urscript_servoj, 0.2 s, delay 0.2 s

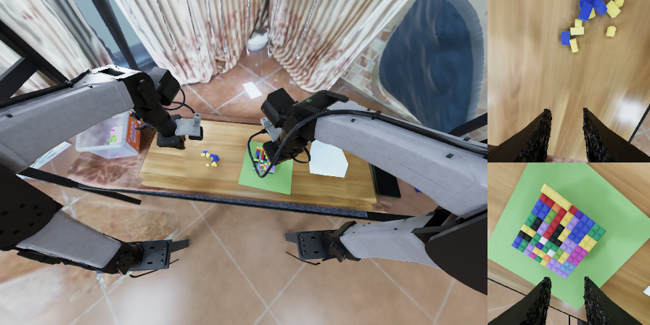R joints 31 95 72 -61 1 10, 272 -148 95, 10 5 -99, 34 -94 -1, 32. L joints -21 109 89 -67 3 65, 344 172 92, 3 -8 -100, -100 -6 -3, 31. Camera 60 -23 555, 40 -4 -92, -5 -100 2
servoj([0.5414, 1.6527, 1.2557, -1.0591, 0.0090, 0.1828]) # right
rq_move(168) # right
servoj([-0.3628, 1.9067, 1.5562, -1.1609, 0.0585, 1.1378]) # left
rq_move(171) # left

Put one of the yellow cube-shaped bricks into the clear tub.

servoj([0.5470, 1.6239, 1.2378, -1.0219, 0.0344, 0.1941]) # right
rq_move(165) # right
servoj([-0.5155, 1.9106, 1.5041, -1.1412, 0.0096, 1.0946]) # left
rq_move(169) # left
